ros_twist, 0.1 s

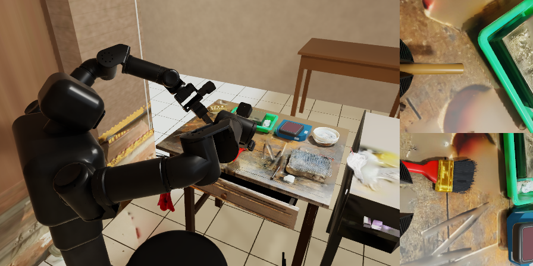R 664 -112 78, 64 27 -72, 39 -92 0, 32. L 668 145 62, 55 -7 -83, -12 -99 0, 14. Camera -58 -822 765, 48 70 -53, 82 -57 0

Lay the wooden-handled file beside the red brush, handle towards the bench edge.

right_twist: {linear: {x: 0.000, y: 0.000, z: 0.000}, angular: {x: 0.00, y: 0.00, z: 0.00}}
right_gripper: {position: 0.032}
left_twist: {linear: {x: 0.009, y: -0.072, z: 0.000}, angular: {x: -0.03, y: -0.20, z: -0.48}}
left_gripper: {position: 0.000}
